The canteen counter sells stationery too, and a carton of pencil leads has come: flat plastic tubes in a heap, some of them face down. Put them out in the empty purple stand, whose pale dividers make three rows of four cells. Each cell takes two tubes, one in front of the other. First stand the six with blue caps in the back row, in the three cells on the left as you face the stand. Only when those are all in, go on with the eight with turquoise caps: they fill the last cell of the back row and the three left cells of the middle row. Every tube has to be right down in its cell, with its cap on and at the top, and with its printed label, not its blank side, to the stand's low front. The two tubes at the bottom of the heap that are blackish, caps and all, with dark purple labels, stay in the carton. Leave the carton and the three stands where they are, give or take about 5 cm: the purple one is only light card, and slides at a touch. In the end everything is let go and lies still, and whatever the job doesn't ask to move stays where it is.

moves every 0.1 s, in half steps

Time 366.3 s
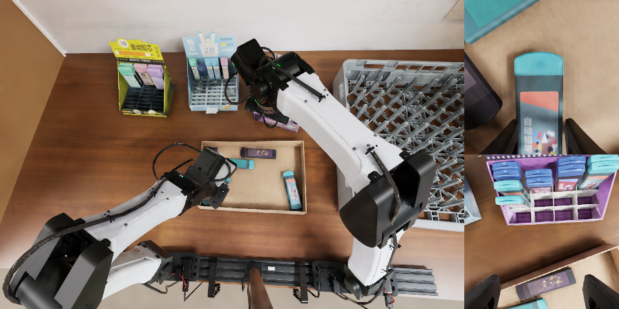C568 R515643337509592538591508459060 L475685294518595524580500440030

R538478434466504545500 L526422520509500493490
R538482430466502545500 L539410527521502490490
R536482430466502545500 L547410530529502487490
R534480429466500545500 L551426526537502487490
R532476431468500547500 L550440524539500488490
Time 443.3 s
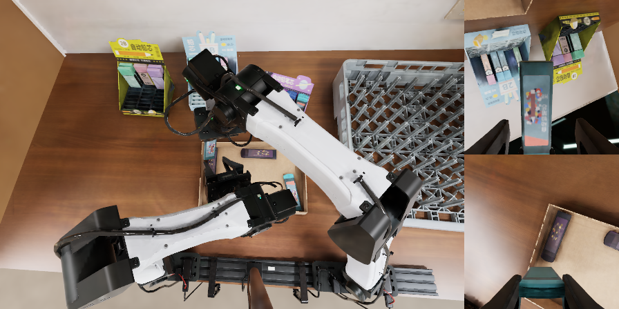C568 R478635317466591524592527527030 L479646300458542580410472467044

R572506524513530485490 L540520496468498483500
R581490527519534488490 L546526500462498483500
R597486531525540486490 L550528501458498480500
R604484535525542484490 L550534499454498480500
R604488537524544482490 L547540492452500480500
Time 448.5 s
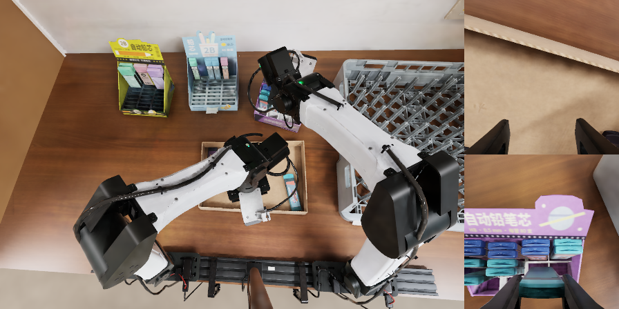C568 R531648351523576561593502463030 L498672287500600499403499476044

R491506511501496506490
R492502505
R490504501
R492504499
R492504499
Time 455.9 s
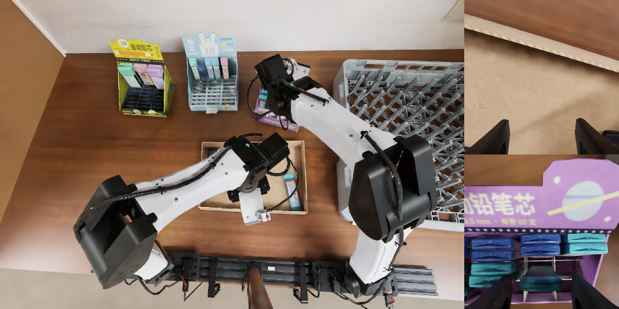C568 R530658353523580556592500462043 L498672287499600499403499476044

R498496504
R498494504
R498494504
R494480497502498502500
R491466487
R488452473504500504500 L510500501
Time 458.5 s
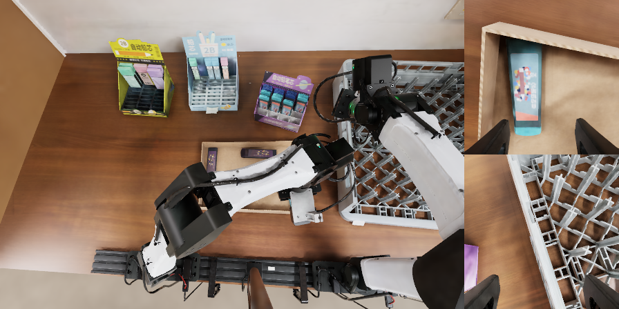C568 R569646336525580554591499459061 L528673287499600500401499483044

R510490483504494504500 L520490500502500498500
R510490483504494504500 L520490498
R510490483504494504500 L520490498
R505492486504494504500 L518490498
R499492486504494504500 L514490499
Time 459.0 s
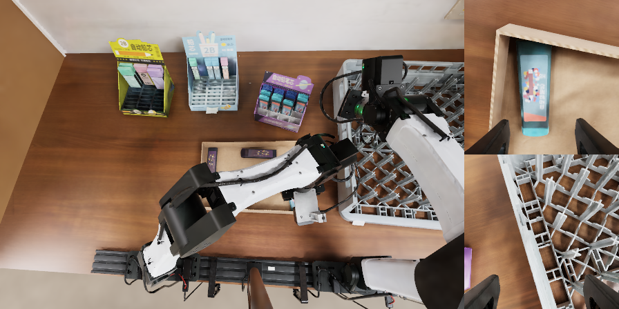C568 R572645336525580554591499460061 L530673287499600500401499484044

R495494486502494504500 L512490499
R495492486504494504500 L510490499
R495492486504494504500 L510490499
R495492486504494504500 L508492499
R497492490 L506496499
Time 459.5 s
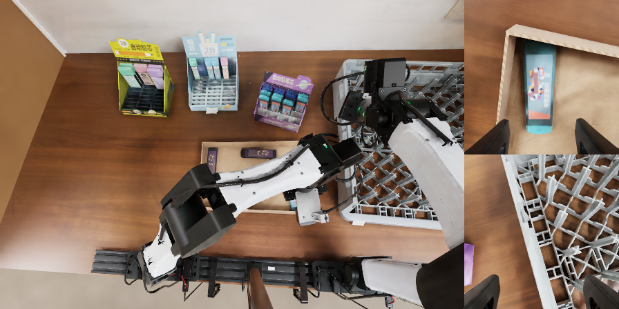C568 R572644335523580556592501461061 L531672287500600500401500484044

R497496494
R498502496
hold
hold
hold
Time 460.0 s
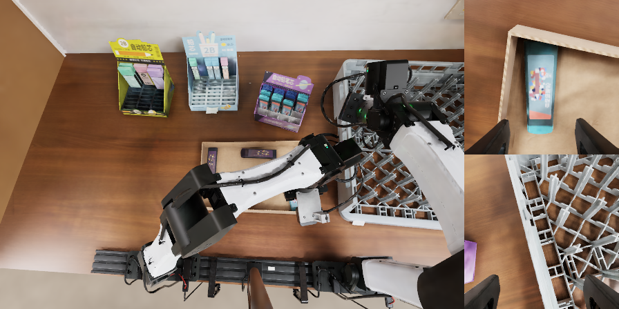C568 R571644334521580556593502463061 L532672287500600500401500483044

hold
L497508508500502500493
L495516516500502498493
L494528523
L492536523
L484542524
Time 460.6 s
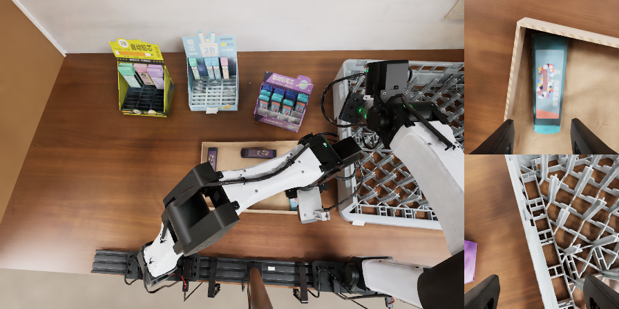C568 R571644334521580557593502463061 L533674289502600501401502484038

L479536514
L481532512498504502500
L485528511
L483528512
L483530512
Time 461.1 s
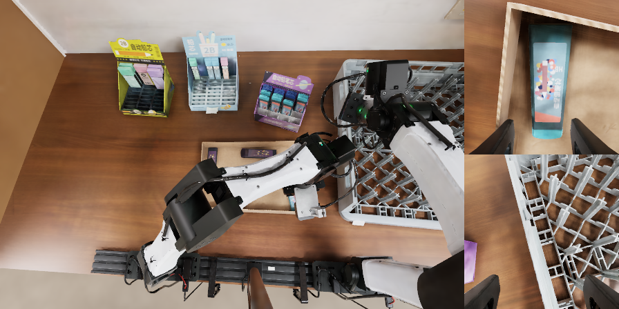C568 R571644334521580557593502463061 L532678291502600502401502484038

L481532512
L481532512
L481526510
L484522505
L484518503
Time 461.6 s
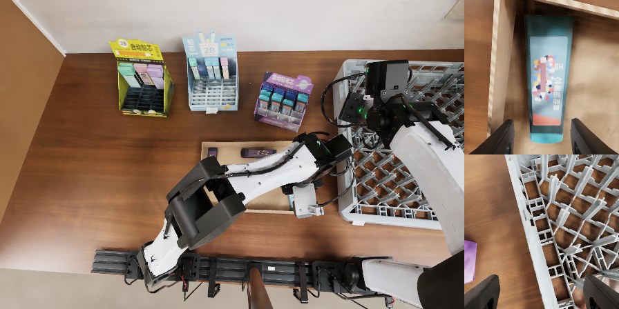C568 R571644334521580557593502463061 L532680292502600501401502484038

L484518503
L484516503
L484516503
L488512503
L494508501
L498504498
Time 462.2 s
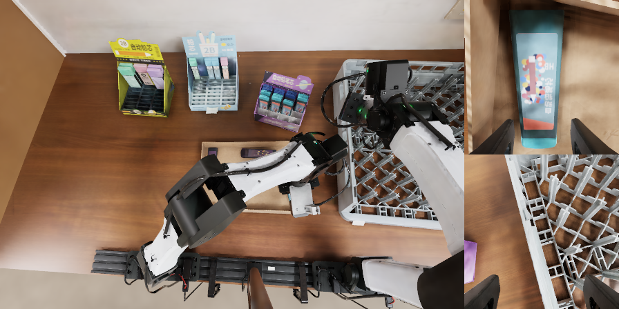C568 R571644334521580557593502463061 L530682293500600501401500485038

hold
hold
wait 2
L504504498502502500500
L505508493
L507512491
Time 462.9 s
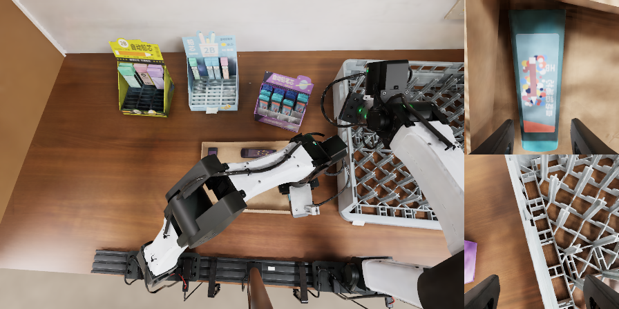C568 R571644334521580557593502463061 L530683293501600501401501485038

L503514494
L502518498500500504500
L500514498
L502514498
L504512500500500502500
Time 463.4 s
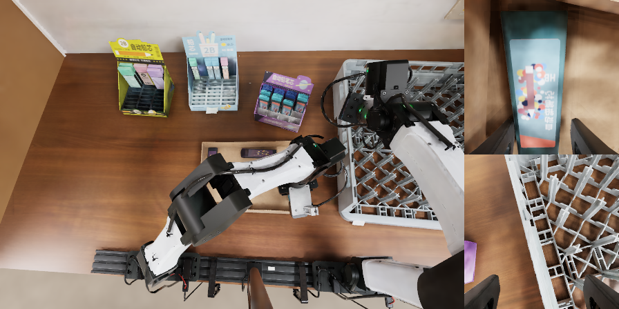C568 R571644334521580557593502463061 L530686293500600500401500485038

L504508500
L502504498
L506496499
L506496499
L500500500
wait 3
R494498499 L502500498500500500485
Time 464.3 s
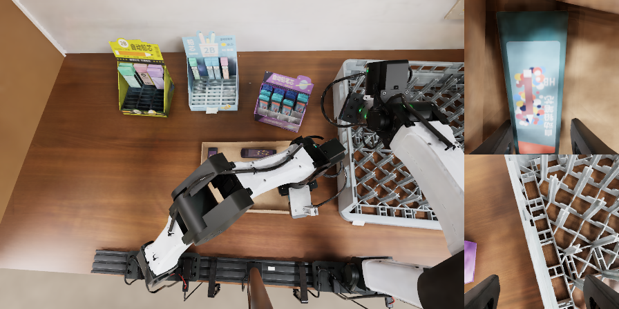C568 R571644334522580557593502462061 L530687293499600500401499485034

R488496495498498500500 L500500498500500500485
R483490493498496502500 L496500498500500502493
R479482494498494502500 L498500498500500502493
R471480493498492504500 L500482500500500500493
R467476495499492506500 L502464504502500498490
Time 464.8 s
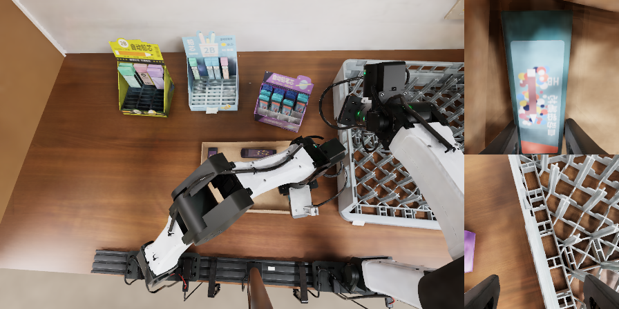C568 R570645331521582553593500464061 L530687293499600500401499485030

R460470498501490508500 L497442508
R454462500503488510500 L491420511
R444456499503486512500 L479410512516502499490
R437452496501484512500 L469404517528500503490
R431452496501482514500 L454412520539500509490
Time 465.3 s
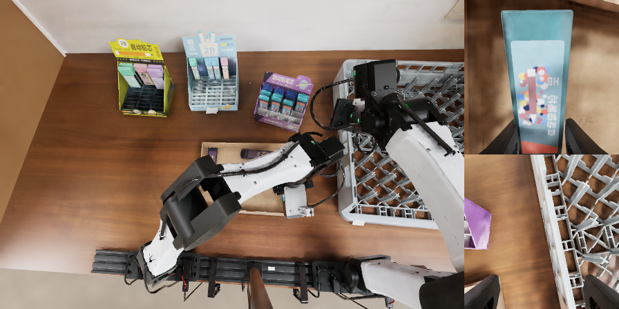C568 R562642327515585551596500471061 L523679293492600504401493486030

R427454497501482514500 L436430522543500514490
R425456495499482516500 L428444521546500518490
R423458495499482516500 L424446525550502520490
R423460497497482516500 L422444529552502517490
R421462495497480516500 L423442531554502517490
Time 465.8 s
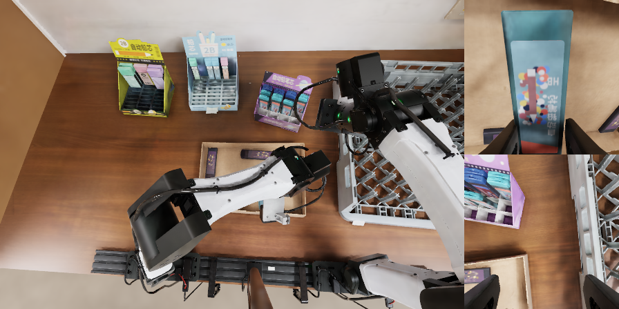C568 R550636324504587549598505482061 L506673294477593527403480487030

R421468497495482514500 L421442531554500517490
R419476497493482515500 L423442531554500517490
R440486503495488512500 L450450527543500510490
R440494505493486511500 L450450527543500510490
R434496502489486511500 L442450525545500510490
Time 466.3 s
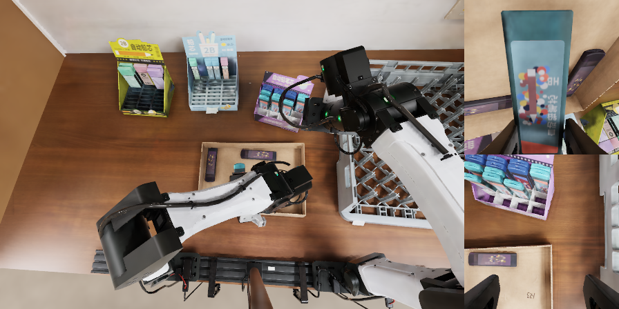C568 R539632322496588547599510491061 L491669296465580548406470483030

R442496505491488511500 L454454520537500507490
R436496504491486511500 L454448522541502508490
R432494502491486511500 L450444525547502512490
R418494501489482513500 L440434526552502517490
R416494502489482513500 L445424531556502517490
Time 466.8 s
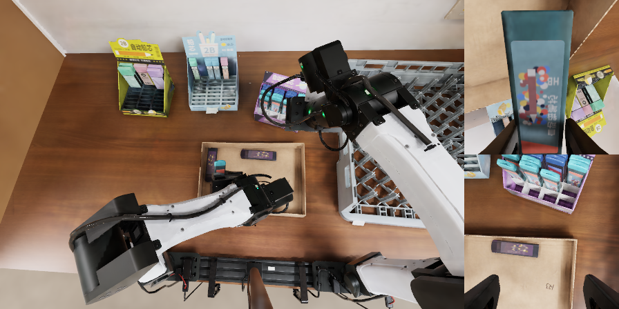C568 R528630321488589543599514500061 L478664298457563564410462478030

R416496500487482513500 L457412534558502517490
R415496498487482513500 L463402535558504517490
R415494498487482513500 L475398536556504515490
R415494498487480513500 L481396532552504517490
R413496498487480513500 L490420525539502510490
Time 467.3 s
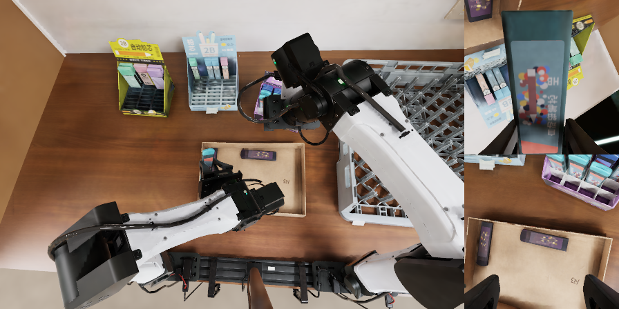C568 R515628321479591536598519510061 L472652303453538580414459470030

R413498496487480513500 L495442516527500506490
R413498494487480513500 L497458510518500500490
R413498494485482511500 L499464508514500497490
R413496494485482511500 L501468508512500495490
R413498494487480513500 L501470506512500495490
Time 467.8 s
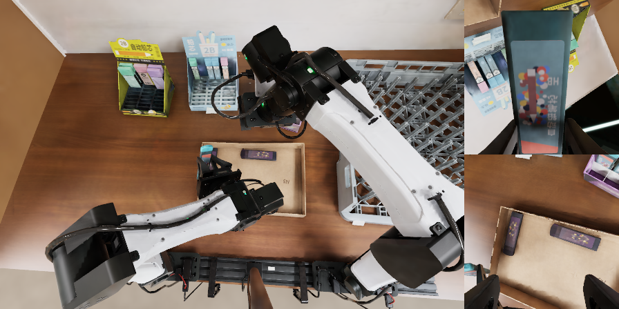C568 R501626320470591529595525519061 L471648304453532582415458468030

R413500492487480513500 L501476506510498497490
R415500490485480511500 L503484506506498497490
R413500490485480511500 L505488506504498496490
R413502490485480511500 L504492504
R417506490485480511500 L502496502
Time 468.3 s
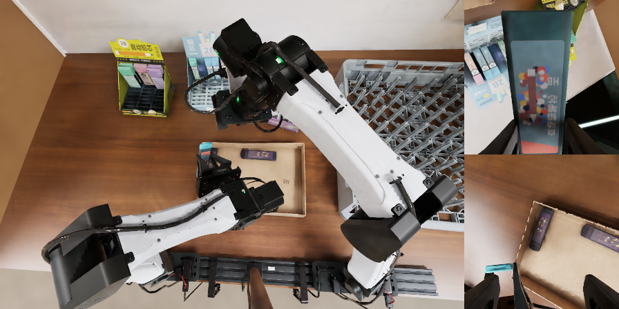C568 R487624318463591520591531528061 L471646305453530583415460466030

R419510487485480511500
R430522484487482509500
R440532479489486507500
R454540478492490505500
R466548475492492503500
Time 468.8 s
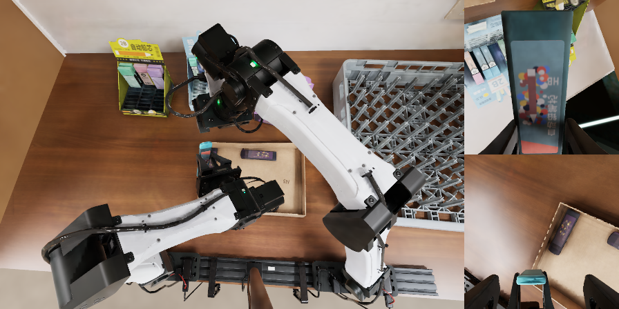C568 R478626317457589516587536533061 L471646305453530583415460466030

R482542474490496501500
R486516475492496503500
R488498475497498506500
R486496475499496508500
R488500475497496506500
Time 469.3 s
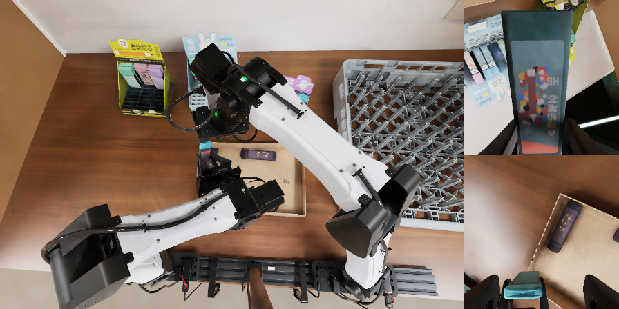C568 R476634315459590513588535533061 L471646305453530583415460466030

R488502477496498504500
R486506477496498504500
R486506477496498504500
R488498481498496504500
R491492485
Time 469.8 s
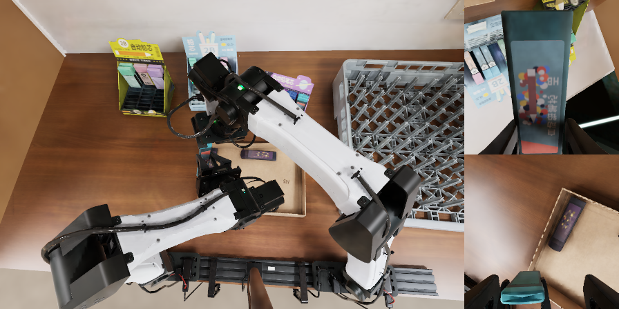C568 R475637313459590512588535533061 L471646305453530583415460466030

R493488487
R493488487
R491490487
R491492489
R493496493
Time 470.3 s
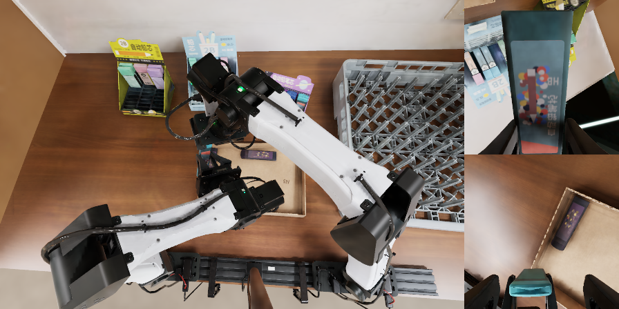C568 R475636312458590512587536534061 L471646305453530583415460466030

R498498496
hold
hold
hold
hold
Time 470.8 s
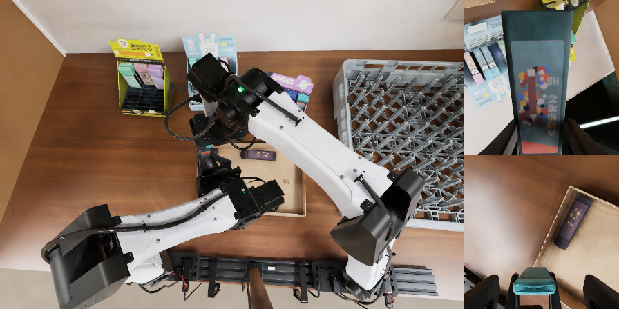C568 R474636312457590511586537534061 L471646305453530583415460466030

R498504496
R495508492
R495508490
R495510490500500502500
R493510491
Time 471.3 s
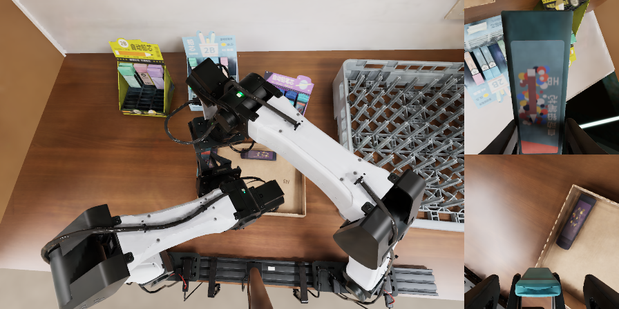C568 R473637310456589511586538534061 L471646305453530583415460466030

R493510489498500502500
R493510489
R495506492
R498504498
hold
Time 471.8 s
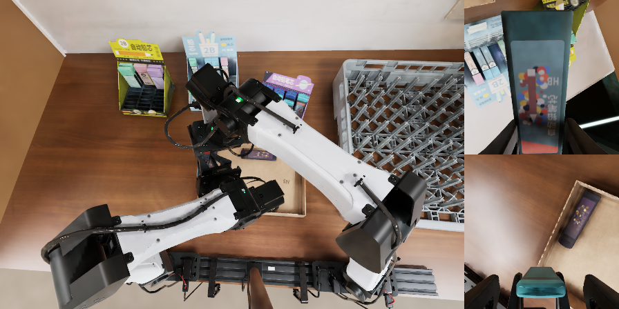C568 R473639309455589511586539534061 L471646305453530583415460466030

hold
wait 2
R498500500502500500461
R498500500502500500461
R500502500500500500482
R500502500500500500492
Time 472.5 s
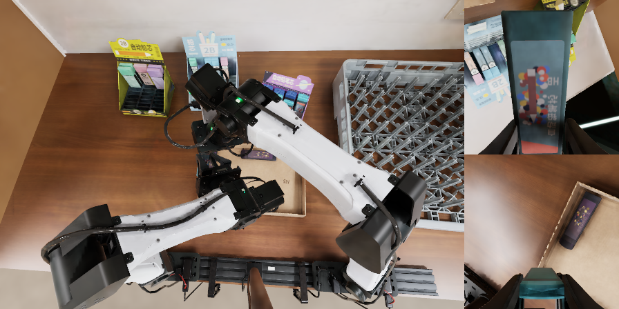C568 R472638309455589511586539534030 L471646305453530583415460466030

R500502500500500500492
R500502500500500500492
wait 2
L502500500502500500525
L502500500502500500525
L500500500500502500515
hold
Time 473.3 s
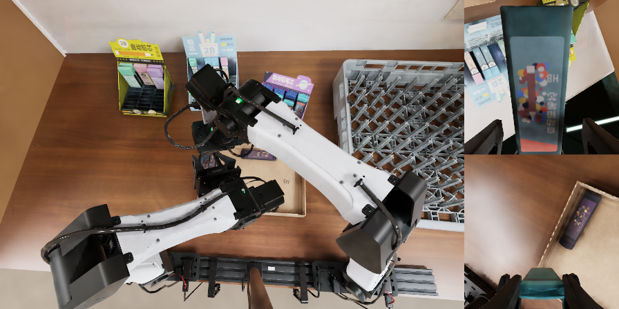C568 R472639309455589511586539534030 L471645305453530583415461466054

hold
L498504498
R501494512 L507502487
R502488524 L514500477
R516480543504508496490 L514498475503496488500
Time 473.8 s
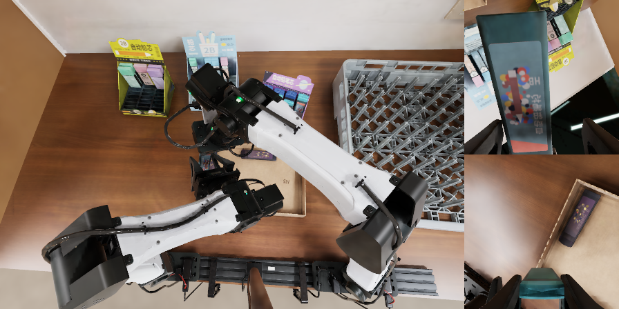C568 R473638309456589510586539534030 L470644303452529583416456467054

R524478560509514493490 L514500479505490469500
R554498563513526487490 L505502486506484455500
R576516561514538481490 L503506490505480449500
R564520542508532481490 L503504494504484459500
R572504540512534483490 L500502496504482459500
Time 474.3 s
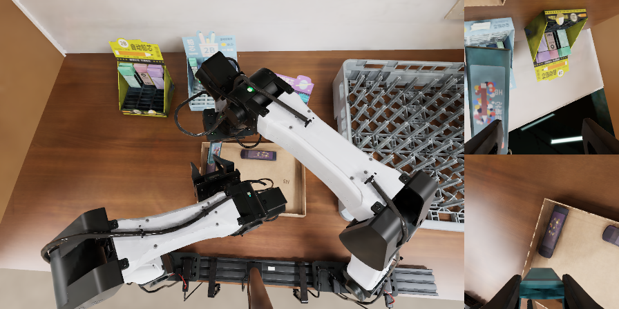C568 R481636316463591521592532524030 L471644301453536580412476459054

R582490541519536484490 L496502498504478455500
R597486547524542482490 L494500499506474451500
R603486551526546480490 L494500499507472447500
R603490551524546478490 L494504499507472447500
R603494551524546476490 L492504499505470447500
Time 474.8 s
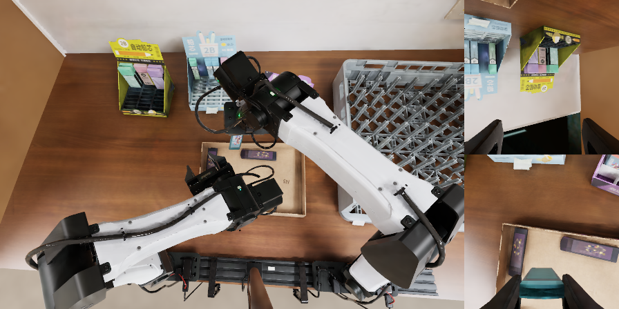C568 R495635322479589539598521506030 L469644301452546575416500446054

R607496552524548476490 L492504501505468447500
R609494552524548476490 L494504501507468447500
R584492539518538482490 L500504500504476459500
R586490538520538482490 L500504500504476459500
R590492538520540480490 L498504502506472457500
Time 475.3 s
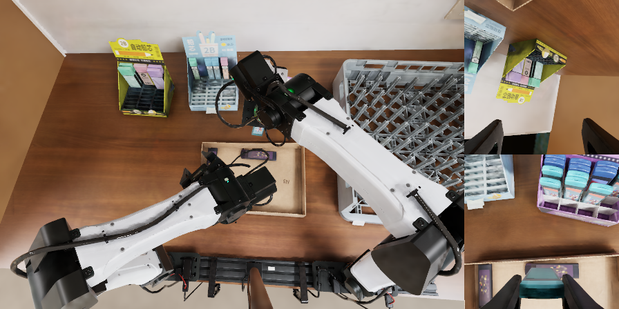C568 R510635329498586552598511486030 L466645301452556568428520433054

R579492531516534482490 L500502502505478465500
R582494537518536480490 L500500502507476461500
R586494542520538480490 L500500504508472457500
R583504551516532482490 L496500504510466451500
R573514556511522487490 L496502504509464449500
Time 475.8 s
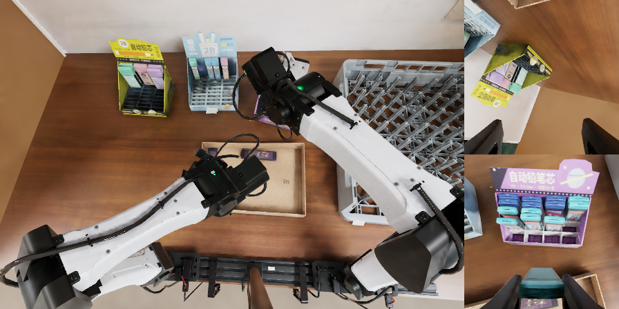C568 R522634337514579559595507469030 L464645301454563563446537424054

R550516540505512489490 L498502502509464449500
R532520521499508488490 L498502502509464449500
R521522510497504488490 L500502502509464449500
R517520510497504488490 L498502504509462449500
R517520510495504488490 L498502502509462449500
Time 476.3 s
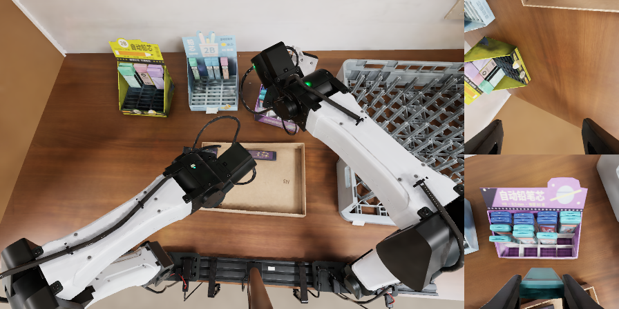C568 R525634339516578561594508466030 L461645302459571557477553418054

R517520510497504488490 L498502502509462449500
R515518509497502490490 L500502502509462449500
R513512507497502492490 L498506502508462451500
R508506503 L498508502508462451500
R502504502 L498508500508462451500
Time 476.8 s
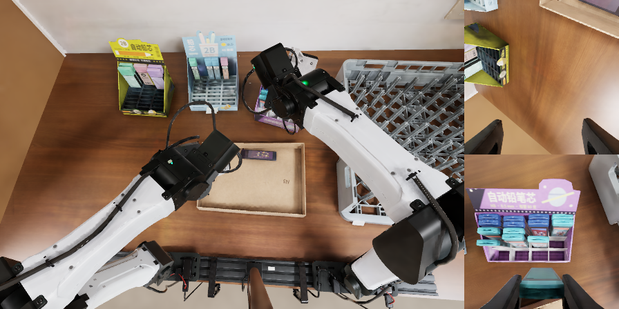C568 R527636340520578560594503465030 L459644304467577554512561421054

L498510498508462453500
L496514496506462453500
L495518494506462455500
L493520495504462455500
L495518494504464455500
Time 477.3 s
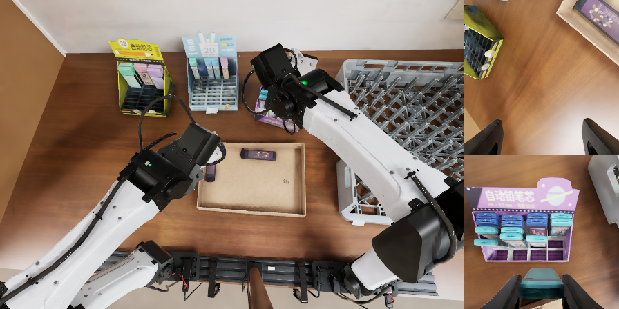C568 R527637340521578559594502465030 L456644305475581554546559433054

L496518496506464453500
L496518496506464453500
L495518494504464453500
L497520494504464455500
L500520496504464453500
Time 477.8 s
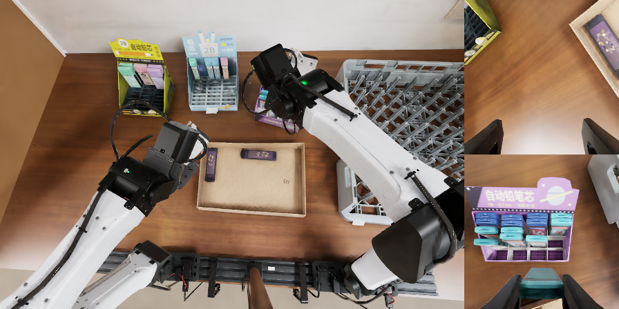C568 R527637340521578559594502465030 L453644306484582556574547452054

L498518498506464453500
L498518498506464453500
L498518496506466453500
L498518496506466453500
L498518498506466451500
